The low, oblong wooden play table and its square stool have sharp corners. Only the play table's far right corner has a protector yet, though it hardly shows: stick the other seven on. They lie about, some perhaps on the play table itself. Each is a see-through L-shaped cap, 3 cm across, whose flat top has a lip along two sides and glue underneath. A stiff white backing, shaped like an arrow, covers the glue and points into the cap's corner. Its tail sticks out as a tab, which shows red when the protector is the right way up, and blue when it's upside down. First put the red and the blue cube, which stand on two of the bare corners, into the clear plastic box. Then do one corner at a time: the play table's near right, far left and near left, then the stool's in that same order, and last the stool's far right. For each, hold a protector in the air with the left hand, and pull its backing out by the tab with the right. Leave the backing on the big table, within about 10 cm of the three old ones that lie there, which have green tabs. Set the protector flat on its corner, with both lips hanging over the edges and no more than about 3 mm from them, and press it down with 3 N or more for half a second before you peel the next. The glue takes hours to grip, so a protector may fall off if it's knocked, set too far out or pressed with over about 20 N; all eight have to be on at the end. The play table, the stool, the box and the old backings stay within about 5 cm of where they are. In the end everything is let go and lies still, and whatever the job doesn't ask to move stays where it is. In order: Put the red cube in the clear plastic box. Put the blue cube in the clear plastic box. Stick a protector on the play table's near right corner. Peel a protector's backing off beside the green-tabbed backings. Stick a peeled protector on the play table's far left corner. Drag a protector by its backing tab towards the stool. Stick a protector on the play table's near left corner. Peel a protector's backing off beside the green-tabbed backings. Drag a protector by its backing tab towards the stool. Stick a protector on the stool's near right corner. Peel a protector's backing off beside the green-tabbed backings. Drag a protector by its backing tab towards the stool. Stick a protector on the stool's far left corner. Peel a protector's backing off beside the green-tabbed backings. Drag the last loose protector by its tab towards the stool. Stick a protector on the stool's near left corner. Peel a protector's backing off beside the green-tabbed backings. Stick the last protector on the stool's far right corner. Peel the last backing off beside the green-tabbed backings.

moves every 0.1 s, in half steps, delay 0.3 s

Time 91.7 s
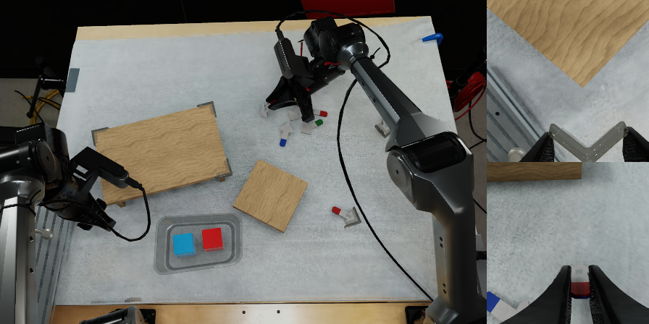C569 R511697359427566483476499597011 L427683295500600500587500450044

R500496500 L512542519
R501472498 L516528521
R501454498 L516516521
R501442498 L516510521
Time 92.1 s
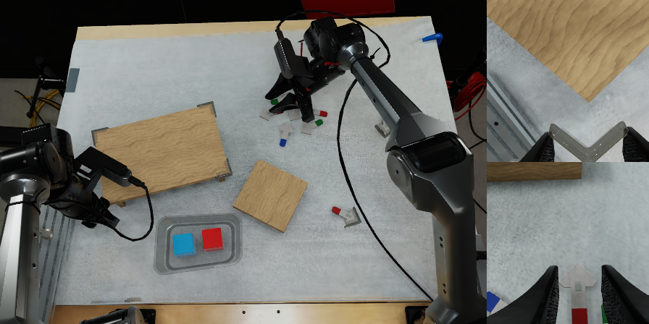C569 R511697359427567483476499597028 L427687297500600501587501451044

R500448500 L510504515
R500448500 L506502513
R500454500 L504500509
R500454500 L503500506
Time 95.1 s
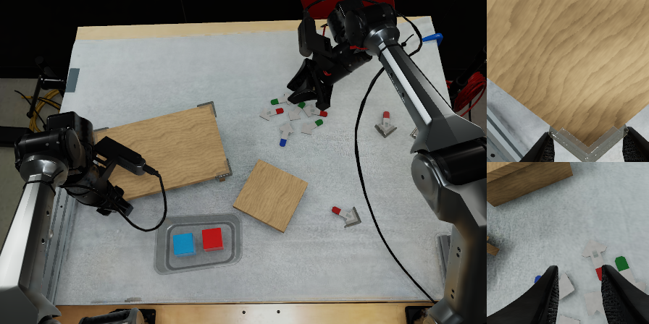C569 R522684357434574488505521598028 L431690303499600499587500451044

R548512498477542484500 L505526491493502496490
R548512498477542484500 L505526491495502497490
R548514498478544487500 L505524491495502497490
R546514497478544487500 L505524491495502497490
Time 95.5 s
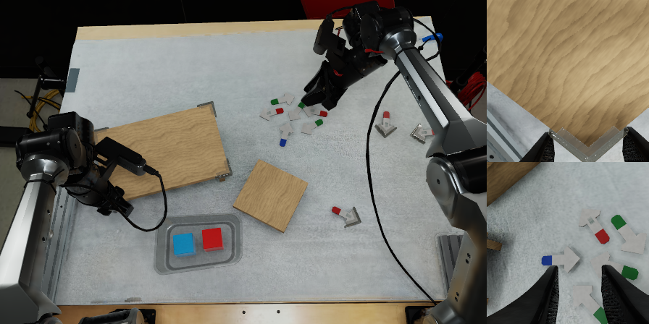C569 R530684356439579492529532590028 L431691303499600499587500451044

R546512497479544485500 L505524491495502497490
R546512497480544486500 L505524491495502497490
R548512498480544486500 L505526491495502497490
R548512498480544486500 L505524491495502497490
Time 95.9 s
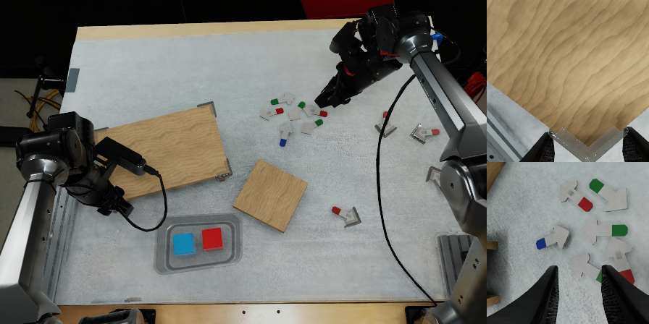C569 R538685355444583495552539576028 L431691303499600499587500451044

R548512498480546486500 L505524491495502497490
R547512495482546487500 L505524491495502497490
R547512495482546487500 L505524491493502496490
R549512496482546487500 L505526491493502496490
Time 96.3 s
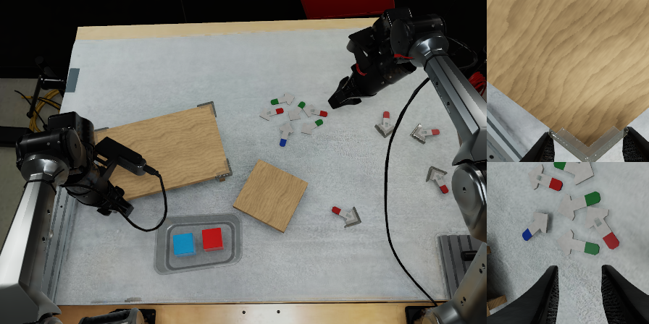C569 R545686354450587498571542556028 L431691303499600499587500451044

R548512498483546490500 L505524491495502497490
R549512496484546488500 L505524491495502497490
R547512495484546488500 L505524491495502497490
R547512495484548488500 L505524491495502497490
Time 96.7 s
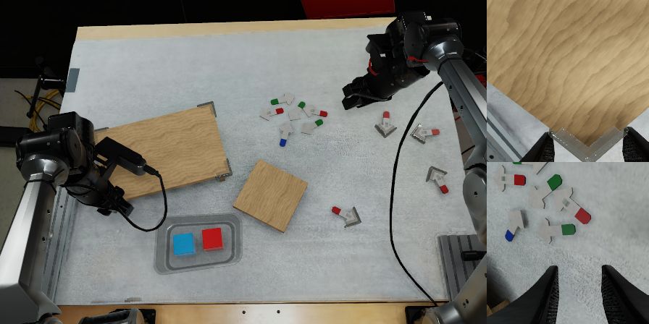C569 R553687353456590501585541532028 L431691303499600499587500451044

R547512495486548489500 L505524491495502497490
R549512496486548489500 L505524491495502497490
R549512496486548489500 L505526491495502497490
R549512496486548489500 L505524491495502497490
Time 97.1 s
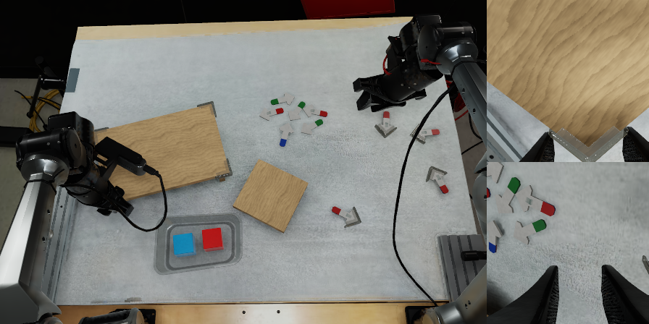C569 R560688352462593502593537506028 L431691303499600499587500451044

R549512496487548487500 L505524491495502497490
R547512495488548488500 L505524491495502497490
R548512494488550488500 L505524491495502497490
R548512494488550488500 L505524491495502497490
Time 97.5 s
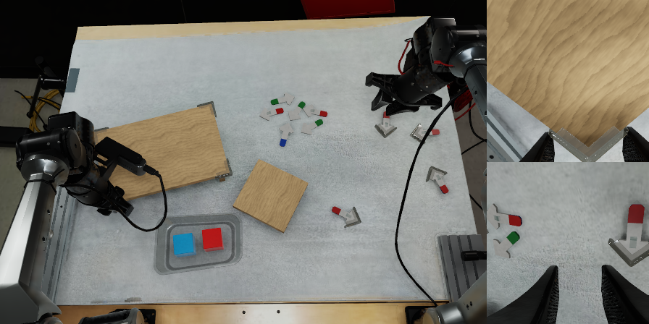C569 R568689351469595503593531479028 L431691303499600499587500451044

R550512495490550489500 L505524491495502497490
R550512495490550489500 L505524491495502497490
R550512495490550489500 L505524491495502497490
R549512496490550489500 L505524491495502497490
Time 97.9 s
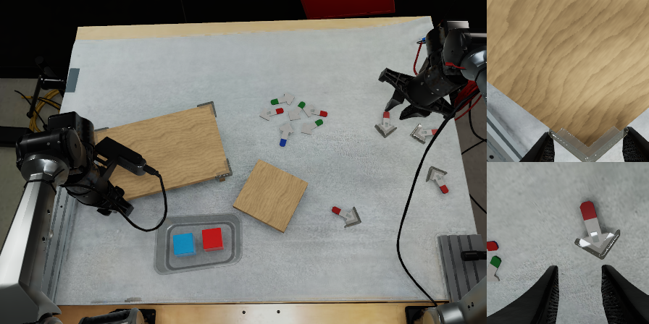C569 R576689350476597504585523453028 L431691303499600499587500451044

R550512495490550489500 L505524491495502497490
R548512494491550488500 L505524491495502497490
R549512492491550488500 L505524491495502497490
R549512492493550489500 L505524491495502497490
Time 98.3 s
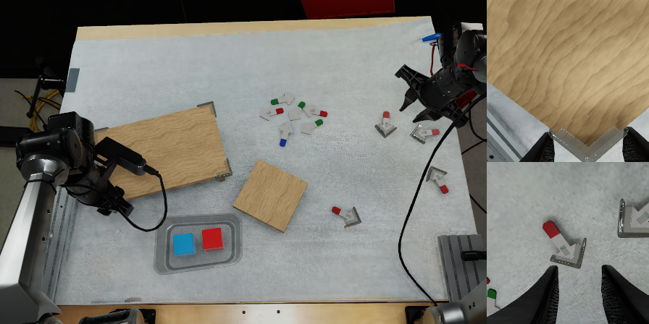C569 R583690349482598504571516431028 L431691303499600499587500451044

R549514492493550489500 L505524491495502497490
R549514492493548489500 L505524491495502497490
R534512494496534491500 L505524491495502497490
R531514495495530492500 L505524491495502497490
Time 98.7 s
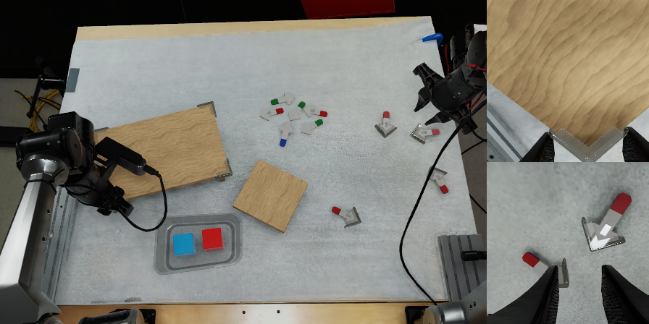C569 R591691348489599503551508414028 L431691303499600499587500451044

R526516495497528494500 L505524491495502497490
R528516496497528494500 L505524491495502497490
R523516497497524494500 L505524491495502497490
R520518498497522494500 L505524491495502497490
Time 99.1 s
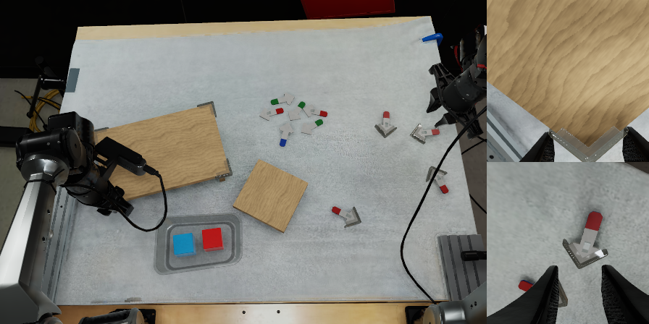C569 R596691347494600502533504406028 L431691303499600499587500451044

R515524497497522494500 L505524491495502497490
R515528497497522494500 L505524491495502497490
R515530497495522492500 L505524491495502497490
R511528497496516495500 L505524491495502497490
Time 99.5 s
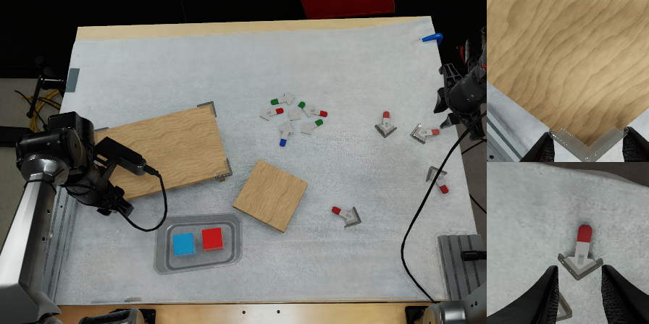C569 R599692347496600502521503402028 L431691303499600499587500451044

R508524498495510497500 L505524491495502497490
R506522497497504498500 L505524491495502497490
R504520498 L505524491495502497490
R504520498 L505524491495502497490
